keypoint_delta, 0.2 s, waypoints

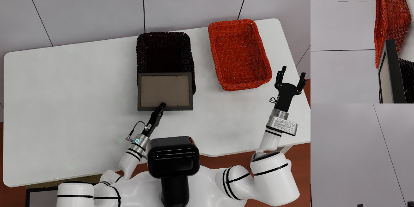R 474 1168 641, 32 -41 86, 95 16 -27, 62. L 28 1301 574, 50 0 87, 3 100 -1, 15. Camera 1402, 0 91 41, 100 0 0

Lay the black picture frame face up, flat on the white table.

L500492500500485500501515500
